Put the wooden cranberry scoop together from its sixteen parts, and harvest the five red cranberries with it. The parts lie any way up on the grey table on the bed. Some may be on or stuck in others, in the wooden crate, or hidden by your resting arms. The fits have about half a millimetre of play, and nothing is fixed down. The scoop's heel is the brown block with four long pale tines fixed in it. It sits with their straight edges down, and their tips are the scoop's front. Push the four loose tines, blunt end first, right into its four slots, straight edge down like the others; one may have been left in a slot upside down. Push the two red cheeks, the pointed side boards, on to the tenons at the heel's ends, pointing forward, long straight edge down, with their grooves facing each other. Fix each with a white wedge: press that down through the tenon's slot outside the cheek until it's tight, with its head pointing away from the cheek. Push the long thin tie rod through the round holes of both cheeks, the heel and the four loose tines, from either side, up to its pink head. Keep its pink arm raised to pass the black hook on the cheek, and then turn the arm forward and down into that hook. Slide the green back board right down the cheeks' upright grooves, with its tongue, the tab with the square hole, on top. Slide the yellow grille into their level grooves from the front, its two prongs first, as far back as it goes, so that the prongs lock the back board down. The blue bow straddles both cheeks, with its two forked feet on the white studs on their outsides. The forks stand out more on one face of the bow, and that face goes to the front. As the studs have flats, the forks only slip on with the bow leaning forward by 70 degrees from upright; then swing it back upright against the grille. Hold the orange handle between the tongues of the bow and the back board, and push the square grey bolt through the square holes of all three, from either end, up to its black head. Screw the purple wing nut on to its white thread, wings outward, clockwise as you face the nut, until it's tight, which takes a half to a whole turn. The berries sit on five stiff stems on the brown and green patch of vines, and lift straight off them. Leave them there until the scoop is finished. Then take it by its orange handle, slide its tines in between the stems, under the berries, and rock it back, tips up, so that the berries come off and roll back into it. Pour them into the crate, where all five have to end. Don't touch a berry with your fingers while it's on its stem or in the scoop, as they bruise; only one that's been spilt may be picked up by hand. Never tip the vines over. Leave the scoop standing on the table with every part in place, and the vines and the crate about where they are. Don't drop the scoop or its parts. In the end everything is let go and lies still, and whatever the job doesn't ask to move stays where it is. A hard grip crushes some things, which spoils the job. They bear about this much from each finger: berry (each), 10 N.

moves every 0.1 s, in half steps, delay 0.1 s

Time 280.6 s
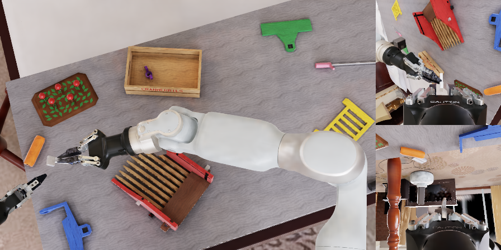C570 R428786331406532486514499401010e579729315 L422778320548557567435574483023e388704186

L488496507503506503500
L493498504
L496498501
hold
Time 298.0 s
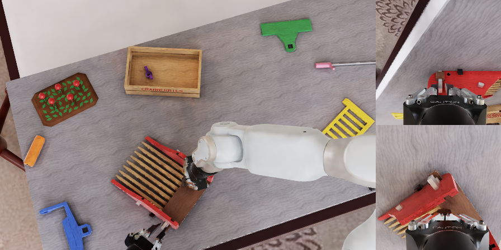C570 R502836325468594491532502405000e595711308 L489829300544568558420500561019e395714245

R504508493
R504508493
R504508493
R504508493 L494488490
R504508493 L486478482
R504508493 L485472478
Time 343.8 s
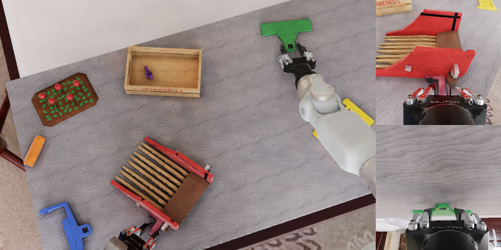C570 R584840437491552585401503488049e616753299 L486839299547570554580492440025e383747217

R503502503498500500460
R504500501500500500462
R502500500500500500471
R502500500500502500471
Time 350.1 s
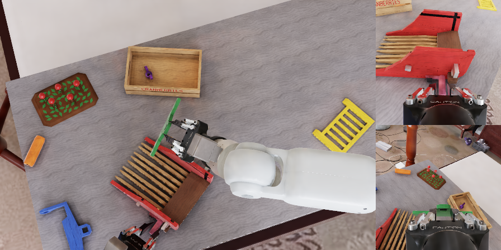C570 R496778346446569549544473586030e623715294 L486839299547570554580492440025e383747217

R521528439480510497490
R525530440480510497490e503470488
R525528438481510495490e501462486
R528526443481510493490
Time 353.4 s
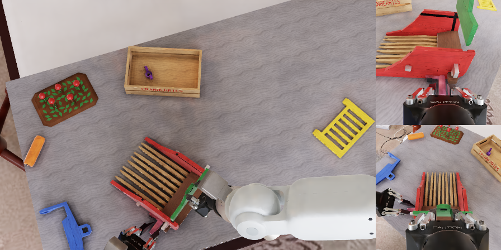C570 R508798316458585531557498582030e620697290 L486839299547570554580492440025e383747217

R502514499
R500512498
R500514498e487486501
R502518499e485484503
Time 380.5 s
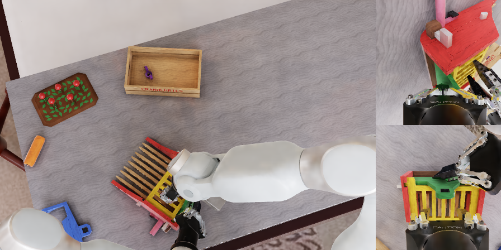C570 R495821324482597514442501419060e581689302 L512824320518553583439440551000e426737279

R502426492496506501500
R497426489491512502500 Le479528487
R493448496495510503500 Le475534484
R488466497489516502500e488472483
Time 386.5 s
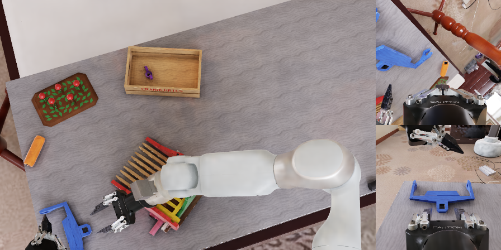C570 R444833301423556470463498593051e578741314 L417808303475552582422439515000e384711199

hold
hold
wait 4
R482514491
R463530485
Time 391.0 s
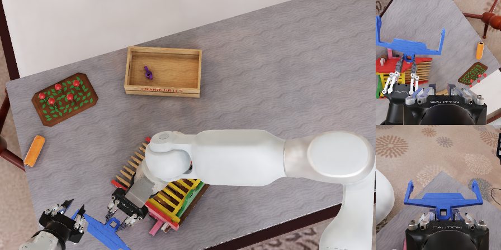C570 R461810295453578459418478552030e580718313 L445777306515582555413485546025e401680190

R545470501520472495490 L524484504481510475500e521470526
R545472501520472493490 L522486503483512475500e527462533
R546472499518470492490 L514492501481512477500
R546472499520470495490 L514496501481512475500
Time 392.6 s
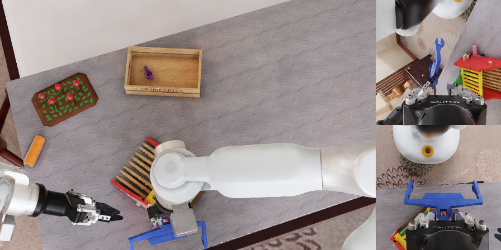C570 R493792295491598483404487474030e589694304 L470781298584552489464571560025e402687232

Re496484493 L521526482489508485500e486546532
Re496482493 L514522487494504492500e484536515
L511516490497502495500
L508514492
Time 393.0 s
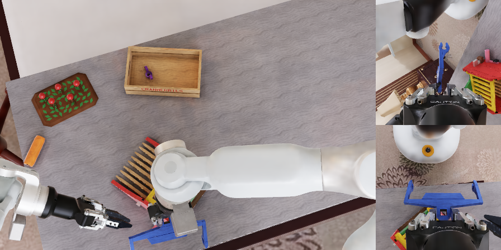C570 R493792295491598483404487474030e588693303 L473785295588545483472577558025e400694238

L507512489499502498500
L506510491e488520499
L506510491499502498500e484522496
Re496486493 L508508492
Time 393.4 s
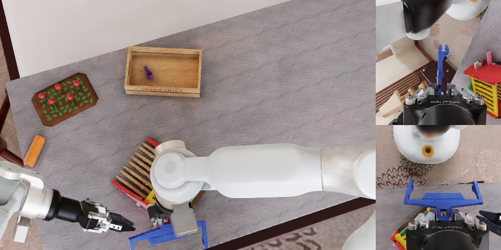C570 R493792295491598483404487474030e588692303 L475788294588544482474577558025e399696239

Re496484493 L506510491499502498500
L503506495
hold
hold
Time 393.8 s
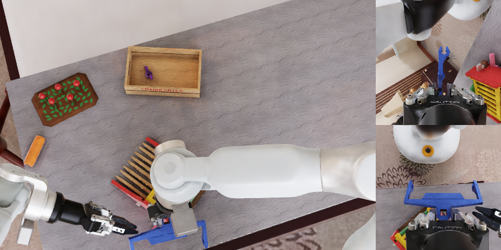C570 R493792295491598483404487474030e588691302 L476789292588542480475578557025e398698239

hold
hold
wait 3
L515506496
L529512493
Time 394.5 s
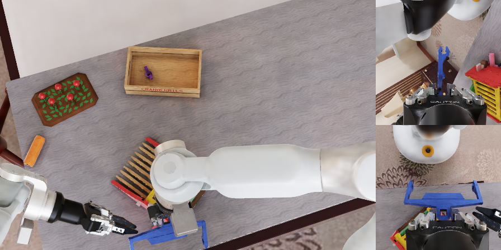C570 R493792295491598483404487474030e588691302 L477789293588543481474578558025e398698239

L531510489
L527508492500498498500e492512498
L522506493e491514496
L520504493
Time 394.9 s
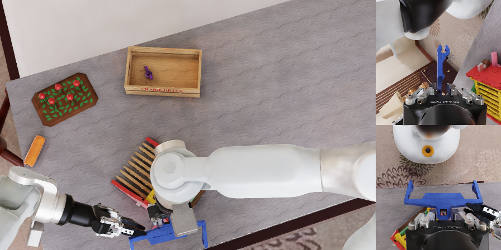C570 R493792295491598483404487474030e588691302 L482791291588543482474577558025e398699240

L518504494
L512504495
L512504495
L514506495
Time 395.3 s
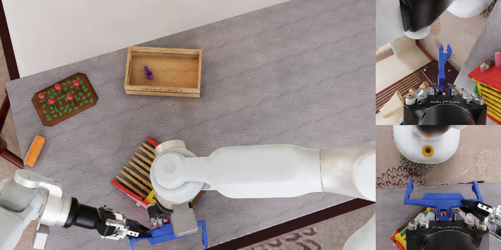C570 R493792295491598483404487474030e588691302 L484792291589543482474577558025e397700240

L516506494
L511502497498500500475
L505500497498500500475
L502500499500500500485e495508497
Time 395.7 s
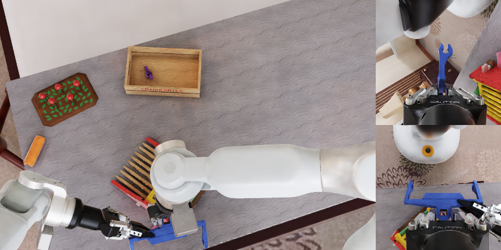C570 R493792295491598483404487474030e588691302 L486793290589542481475578558010e397700240

L500502500500500500491e495508497
L500500500500500500491
L500500498500500500491
L500500500
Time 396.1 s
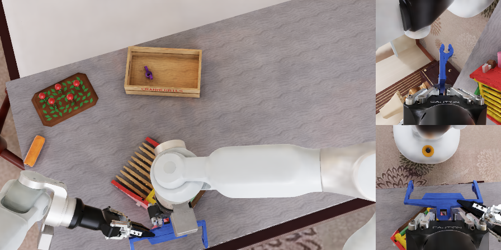C570 R493792295491598483404487474030e588691302 L486793290589543481475578558010e397701240

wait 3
R498500500500500500514
R498500500500500500513
R500500500500500500511
hold
hold
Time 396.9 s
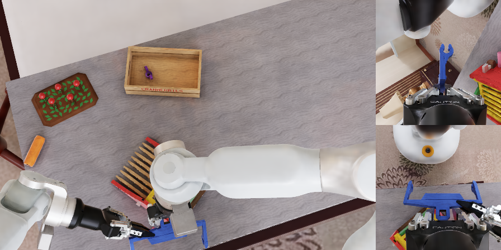C570 R493792295491598483404487474041e588690302 L486793290589543482475578558010e397701240

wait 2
R503484503
R505466505
R503440511
R503426513
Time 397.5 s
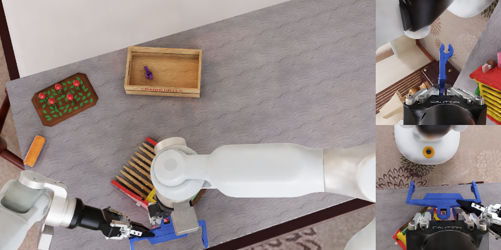C570 R494786295492598482404488474041e589689301 L486793290589543481475578558010e397701240

R499452512
R498484508
hold
hold
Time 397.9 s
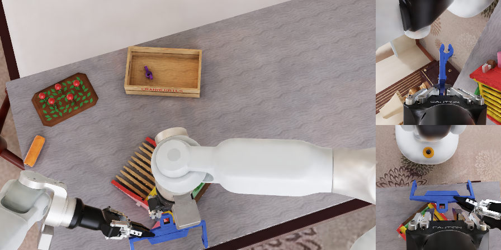C570 R494780297491598483404487474041e590686298 L486793290589543481475578558010e396701240

R498472526500512500500 L488476524497490495491
R495446554502526499500 L478450548494482490491
R489458571504532499500 L467466568497476489491
R489484569505530497500e479474487 L464496570497476489491
R493500552503522497500e477472486 L471508553494480490491
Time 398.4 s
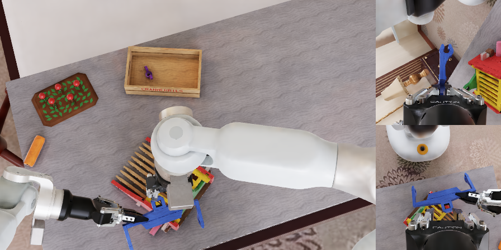C570 R493773309490598486401489494041e589683297 L481787301593535493473582550010e395703238

R493502554505524497500 L473512553494480490491e485536501
R493506562505528497500 L471516561494478490491e485542503
R493506552502522499500 L473518553496480493491
R494512550502524499500 L475520552496480493491
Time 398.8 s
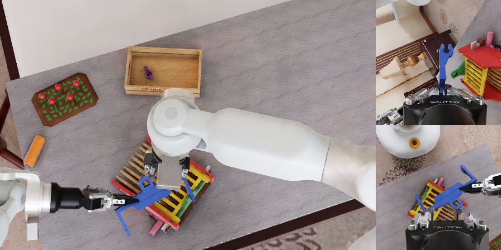C570 R492774320489599491401490510041e585680296 L475790311596529505472586543010e393710239

R492516558502528499500e473494502 L474524557494478490491
R494516550502522499500e471494501 L474528549494480492491
R495516552503522497500 L474530549496480493491
R492520558503526497500 L472534557496478493491
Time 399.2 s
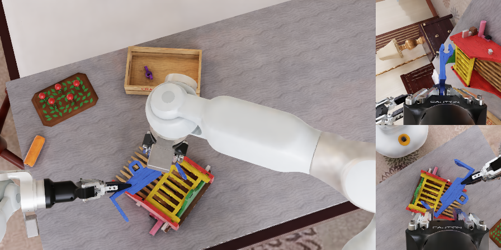C570 R491776331489599495404491528041e580681297 L470795322596523519472589535010e392717242

R493522552502524499500 L473536551493480494491
R494524550502524499500 L476538548493482494491e498542510
R493528554503526497500 L477544550496480493491e499548512
R493530552503524497500 L476544548496480493491
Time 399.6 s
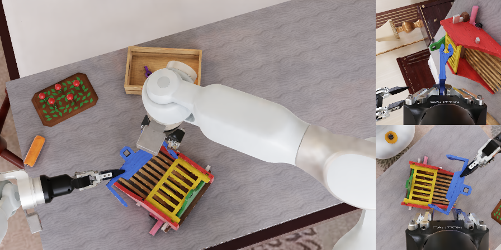C570 R490781343490600499411492545041e575683300 L465803332593519532472592527010e392724245

R492536551502524499500 L481550536495484497491
R492540551502522499500 L486548532497488497491
R495540544502518499500e480538522 L490544522497492497491
R496528532502514499500e489534520 L491532518499494498491
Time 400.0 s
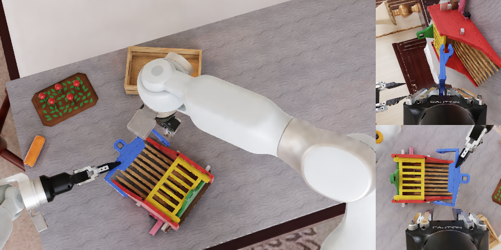C570 R489788353492600503419492558041e569688303 L462813338590517539473594521010e393732248

R494526517500510500500 L495524511
R495524511500506500500 L499522506
R496524507500504500500 L501518504
R498520508 L501514504e499516498
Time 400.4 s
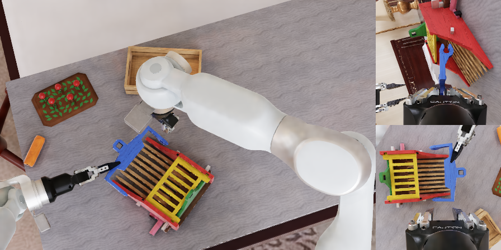C570 R488793356492600503423492563041e568693305 L461818339590517540473594521010e394736249

R500518508500504498500 L499510504e499514496
R498516508 L497510503
R499516506e502520511 L497512503
R499514506500502500500e505522512 L501512502
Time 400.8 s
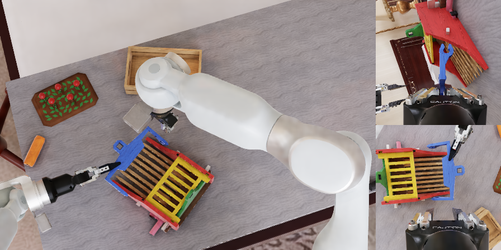C570 R489796358493600504424492564041e567695306 L461820339590517541473594521010e395738250

R498512501 L501508502
R498506501
hold
hold
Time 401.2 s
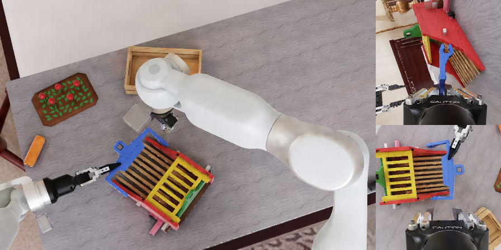C570 R488798358493600503424492565041e567697307 L461821339590517541473594521010e395739250

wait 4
L507502496
L514502493
L519504488500498500491
L517504490
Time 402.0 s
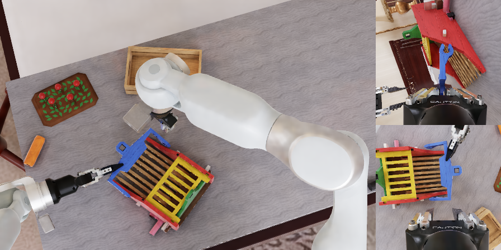C570 R488798358493600504424492565041e567697307 L463822338589517541472594521010e395739250

L515504487
L515504487
L511502490
L508502492
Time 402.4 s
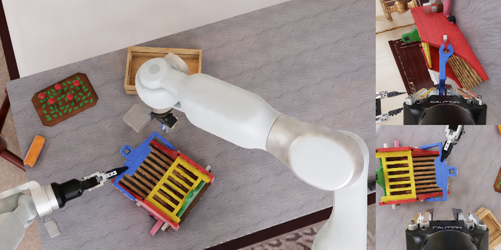C570 R488798358493600504424492565041e567697307 L466823336589517541472594521010e394739249

L508506492
L510506492
L511506490
L511506490
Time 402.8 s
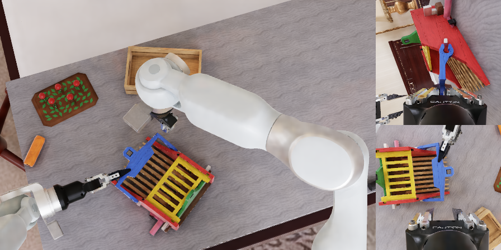C570 R488798358493600504424492565041e567697307 L468823335589517542472594522010e394739249

L511504490
L506504493
L501502496
hold
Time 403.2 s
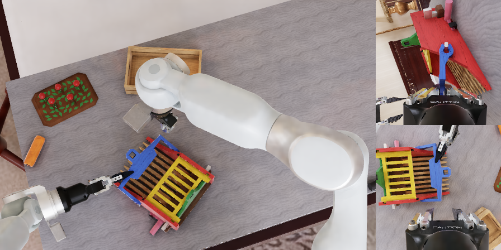C570 R488798358493600504424492565041e567697307 L469824334589517542472594522010e394739249

hold
L503504497
L508504494
L510506492
L510506492
L510506492
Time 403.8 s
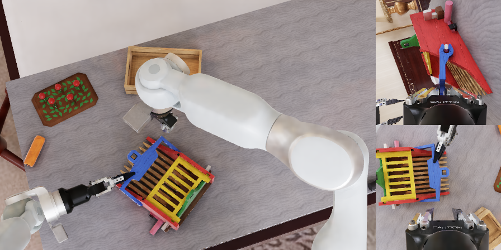C570 R488798358493600504424492565041e567697307 L471824333589517542472594522010e394739249

L510506492
L505504495
L503502497
hold
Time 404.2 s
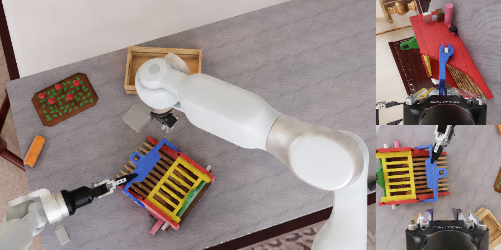C570 R488798358493600504424492565041e567697307 L472825333589517542472594521010e394739248

hold
L503500497505502505491
L505496497509502513491
L505494497510502517491
L505492495511502515491
L506494493511500515491
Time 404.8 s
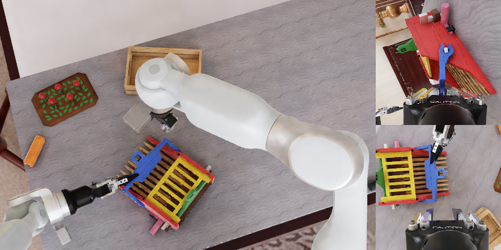C570 R488798358493600504424492565041e567697307 L473823333588522542464589529010e393735247

L506494493510500517491
L508492492512500517491
L508492492514500518491
L509492490514500520491
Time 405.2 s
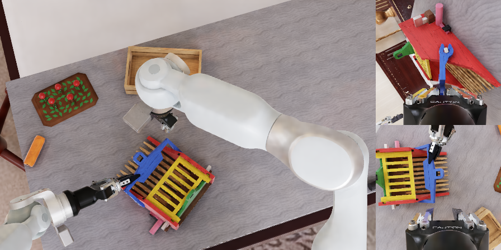C570 R488798358493600504424492565041e567697307 L474822332584529545453580537010e391730244

L509492490515502522491
L511490490517502523491
L511490488517500523491e488480472
L511492488517500523491e488482472
